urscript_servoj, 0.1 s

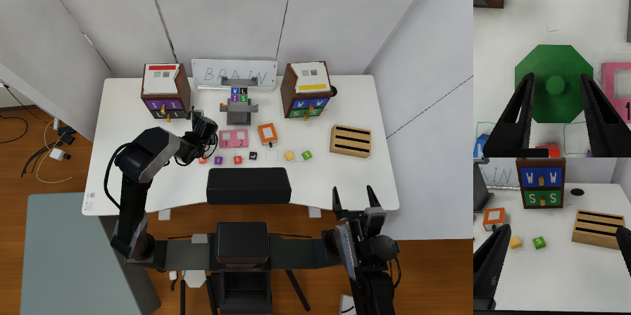R joints 2 -1 0 1 0 1, 127 -330 236, 99 2 -11, 2 -100 -2, 98. L joints -34 124 -53 -22 24 -26, 400 134 65, 65 0 -76, 2 -100 1, 45. Camera -10 8 983, 32 0 -95, -2 -100 0
servoj([0.0290, -0.0180, -0.0020, 0.0103, -0.0083, 0.0210]) # right
rq_move(0) # right
servoj([-0.5884, 2.1721, -0.9335, -0.3859, 0.4263, -0.4584]) # left
rq_move(138) # left

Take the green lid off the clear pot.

servoj([-0.5806, 2.1938, -0.9207, -0.4133, 0.4159, -0.4576]) # left
rq_move(141) # left
